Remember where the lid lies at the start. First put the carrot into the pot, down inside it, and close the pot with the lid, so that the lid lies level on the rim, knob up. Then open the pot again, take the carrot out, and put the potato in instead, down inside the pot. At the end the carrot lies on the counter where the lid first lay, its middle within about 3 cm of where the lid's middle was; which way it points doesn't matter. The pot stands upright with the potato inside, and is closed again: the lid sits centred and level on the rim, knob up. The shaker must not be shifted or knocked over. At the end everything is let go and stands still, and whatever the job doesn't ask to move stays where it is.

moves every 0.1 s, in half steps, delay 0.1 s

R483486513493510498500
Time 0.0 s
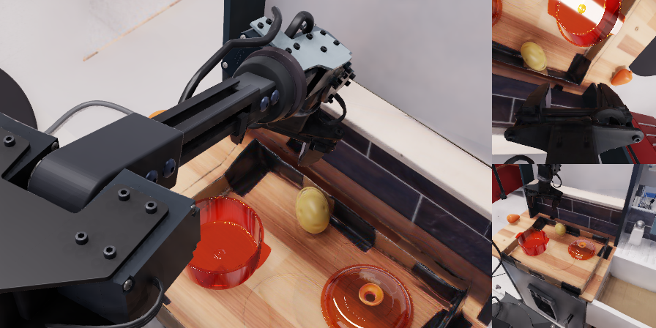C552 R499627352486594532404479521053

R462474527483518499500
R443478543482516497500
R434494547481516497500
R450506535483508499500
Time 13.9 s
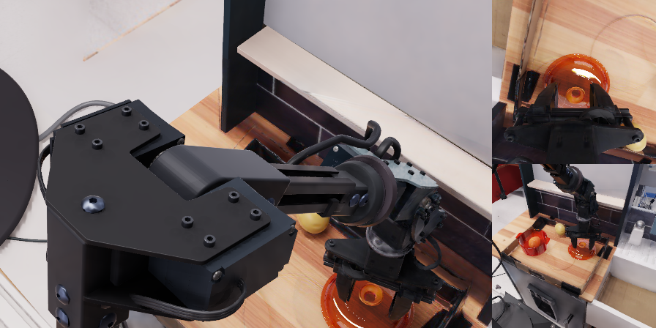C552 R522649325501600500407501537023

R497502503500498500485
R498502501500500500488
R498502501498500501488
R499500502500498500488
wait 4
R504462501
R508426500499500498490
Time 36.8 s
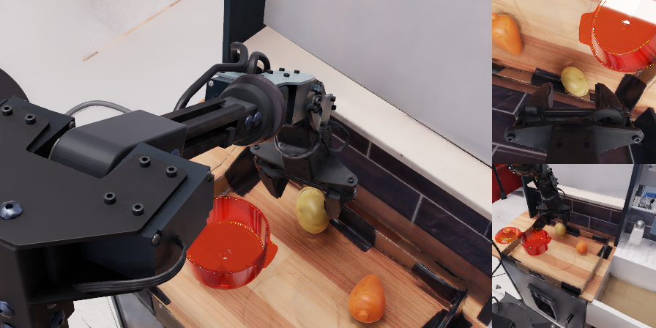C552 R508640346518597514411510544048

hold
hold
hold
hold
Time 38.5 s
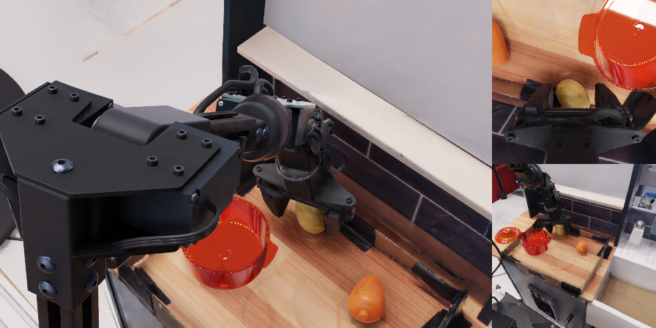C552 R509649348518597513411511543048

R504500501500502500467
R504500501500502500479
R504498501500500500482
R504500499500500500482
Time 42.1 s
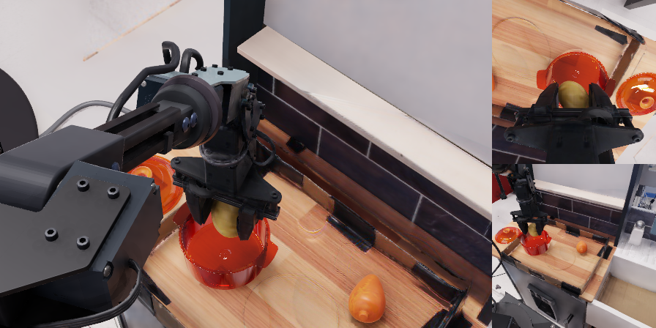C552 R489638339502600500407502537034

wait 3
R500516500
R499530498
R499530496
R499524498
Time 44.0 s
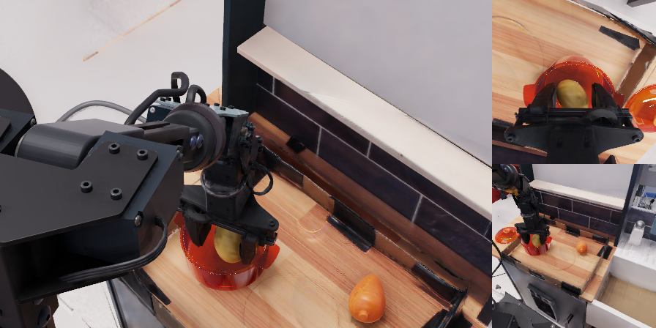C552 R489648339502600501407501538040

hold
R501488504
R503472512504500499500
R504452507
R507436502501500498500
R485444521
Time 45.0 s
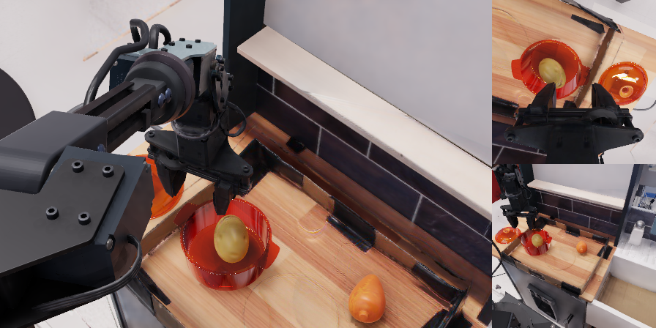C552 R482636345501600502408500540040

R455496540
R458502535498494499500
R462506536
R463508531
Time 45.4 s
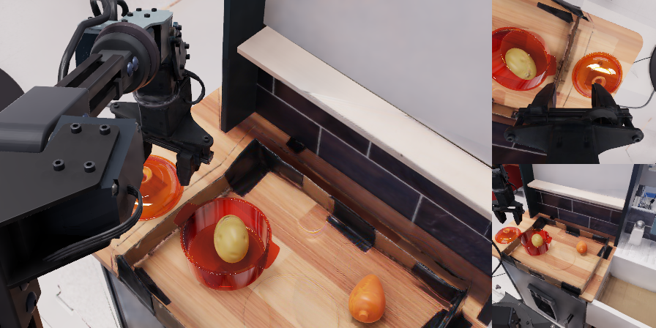C552 R472636354500600502408500539040

R480506516
R487508514
R490510517
R490512515501498498500
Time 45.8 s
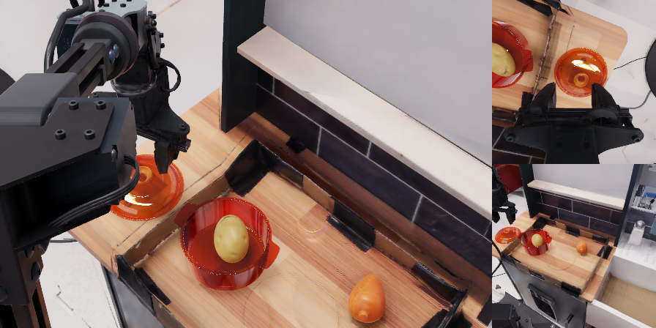C552 R469638358500600501408500539040

R489510513
R496504509
R501506504
R502510499
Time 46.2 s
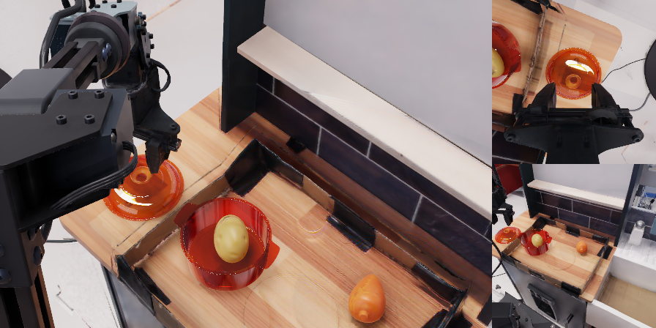C552 R466640359500600501408500539040

R503512497
R503514495497500497500
R503512495
R503506497
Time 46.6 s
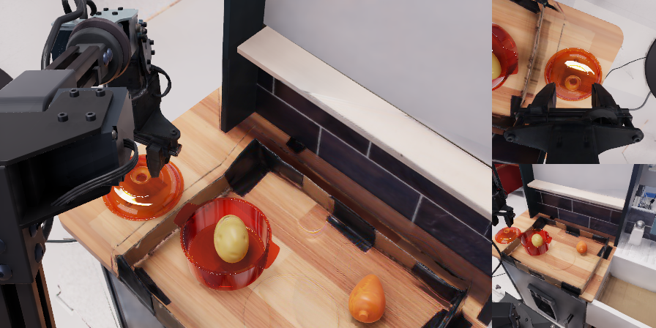C552 R466642359500600501408500539040

R504502499
hold
hold
hold
hold
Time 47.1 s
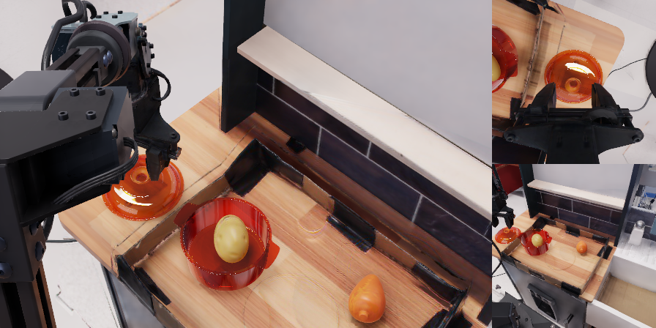C552 R466642359500600500408500539040

hold
hold
hold
R500510500
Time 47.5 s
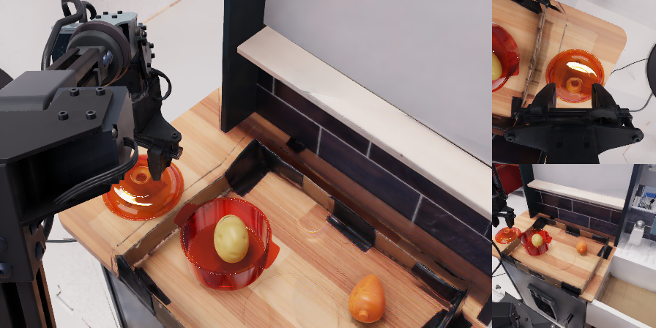C552 R467642359501600500408501539040

R502520499
R501522498
R501518498
R502510499
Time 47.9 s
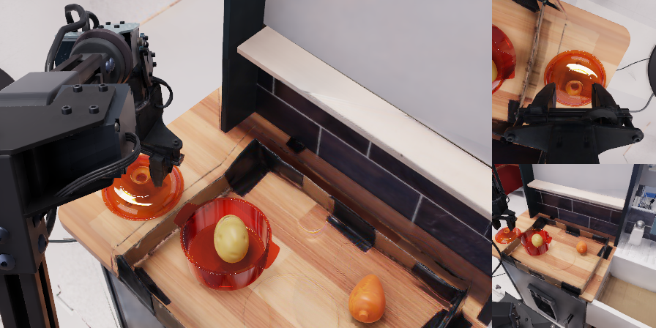C552 R467646359501600501408501539040

R500512500
R500514500
R501516498
R501512498
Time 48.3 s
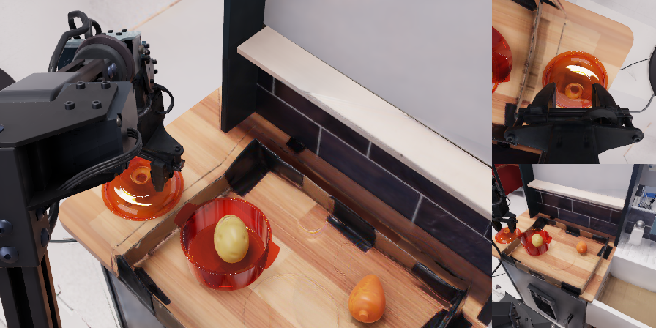C552 R467648359501600501408501539040

R499506498498500501468
R500502500500500500468
R500500500500500500482
R499500498500500500488
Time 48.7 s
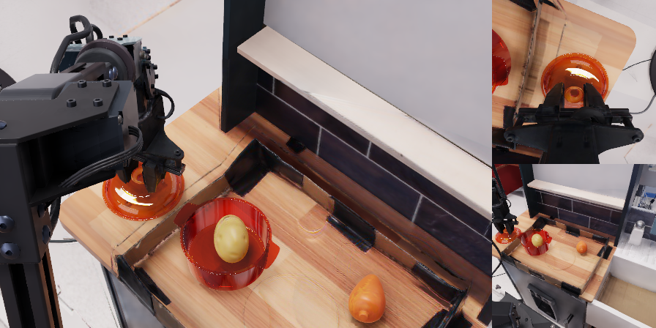C552 R467649359501600500408501539021

R500500500500500500488
R502502499500500500488
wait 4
R499464504
R500430506
R515414487502496501490
R530412475502490501490
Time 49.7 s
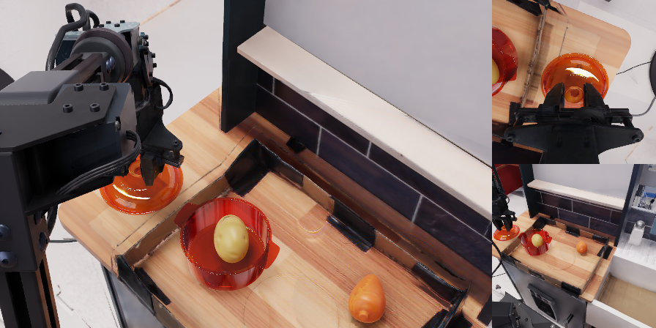C552 R467643358501600499407502538021

R545434460501490502490
R556460455502494501490
R549472459501496502490
R549478459502494501490
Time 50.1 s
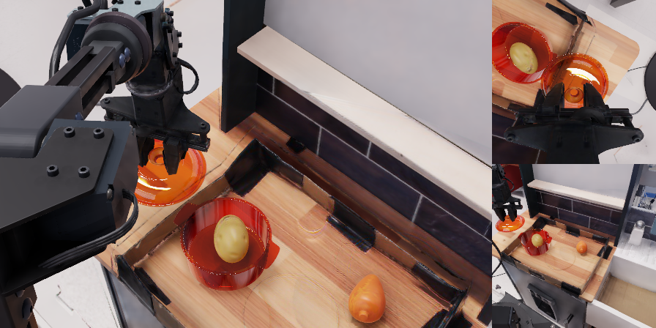C552 R476632350502600500404502528021

R554486456504492501490
R550488463504498501490
R540492472504500501490
R530496475504498501490
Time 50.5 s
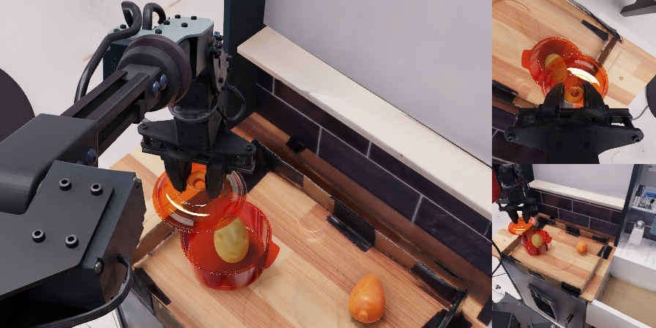C552 R484631343502600500403502522021

R527498478502498501490
R519496486
R510504493
R505508496501502502490
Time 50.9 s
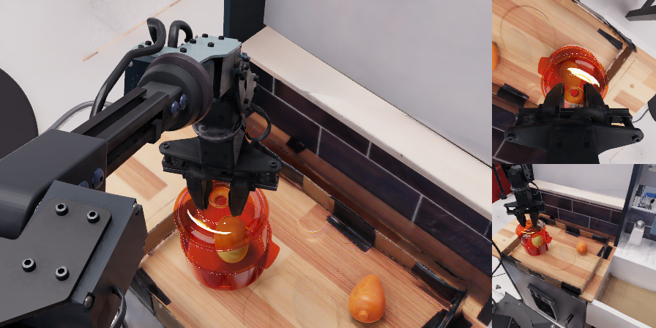C552 R488632339502600500402502519021

R505510496
R507510496
R505510495499502502490
R504510499
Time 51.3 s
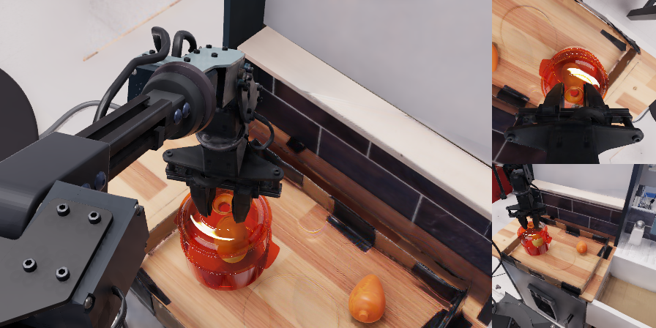C552 R489634338503600500402502519021

R502512499
R502510499
hold
hold
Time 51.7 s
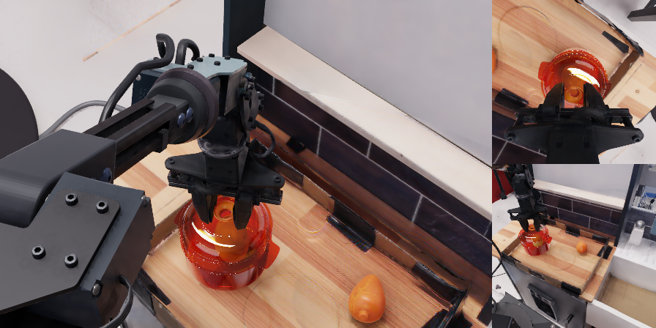C552 R489635338502600500402502519021

hold
hold
R500504500
R499512498
R499514498
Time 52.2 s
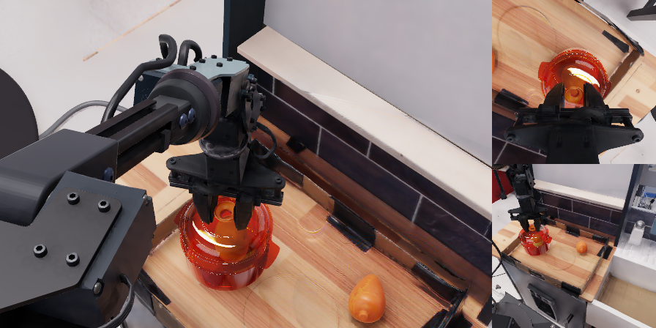C552 R489636338502600500402502520021

R500512500
R500512500
R499508498501500502514
R500504500501500502513
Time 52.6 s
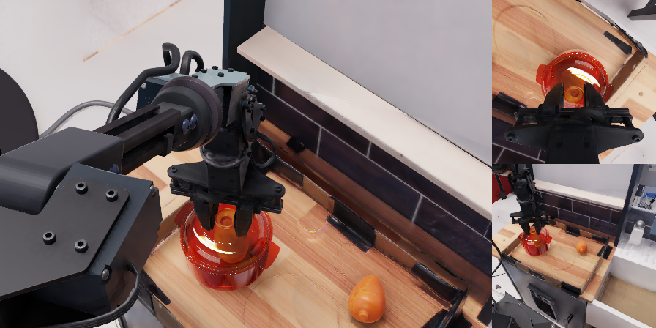C552 R489638338502600500402502520022

R500500500500500500509
hold
hold
hold
R501460502502500499513
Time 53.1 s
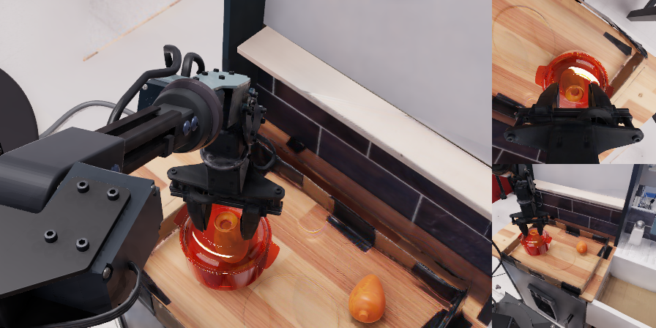C552 R489639338501600500402501519032

R502422501501500498513
R493400496503498497507
R484396488
R487436491
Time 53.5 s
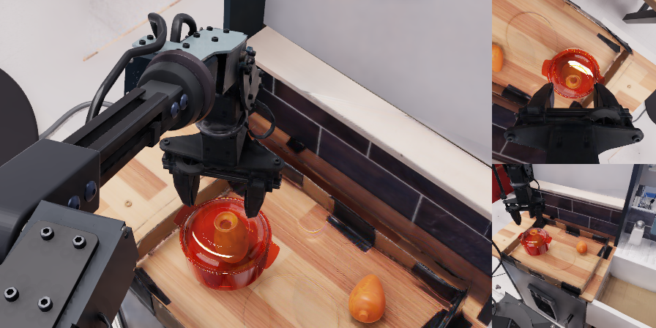C552 R488626337501600499402501519045

R496476499
R496494499
R496496499
R496498499
R496498499
R498496501
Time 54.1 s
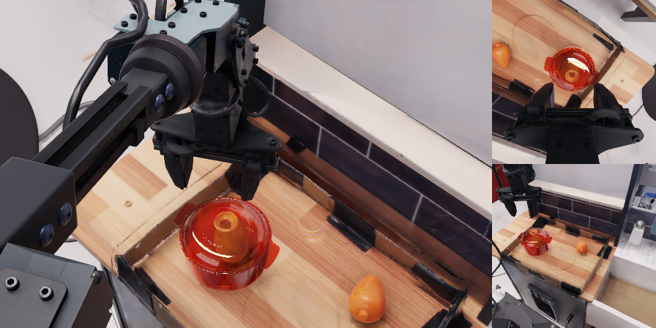C552 R487620336501600501402501519045

hold
hold
hold
hold
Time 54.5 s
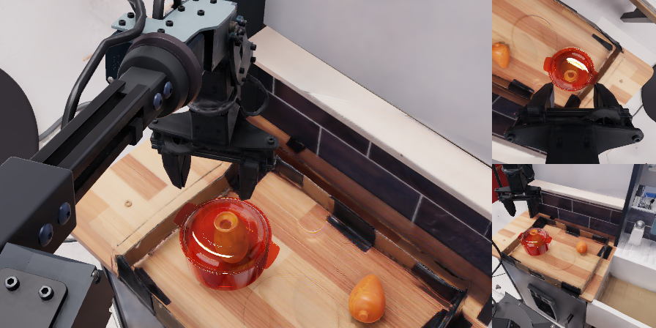C552 R487620336501600501402501519045

hold
hold
hold
hold
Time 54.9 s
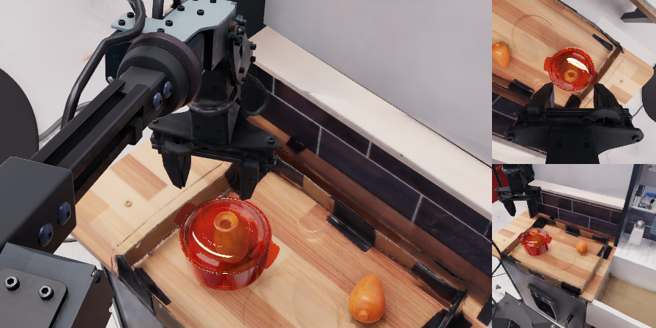C552 R487620336501600501402501519045

hold
hold
hold
hold
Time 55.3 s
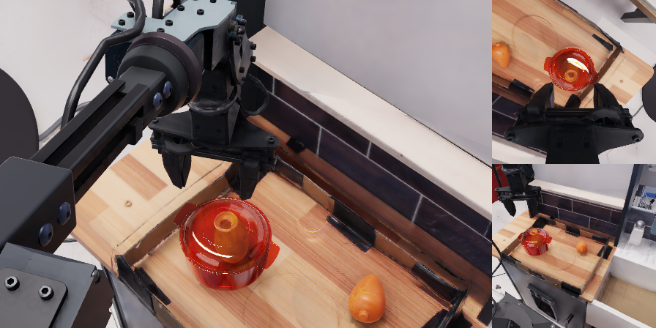C552 R487620336501600501402501519045

hold
hold
hold
hold
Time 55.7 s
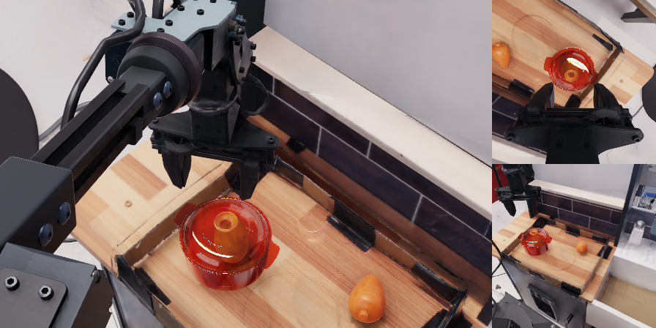C552 R487620336502600501402501519045

done
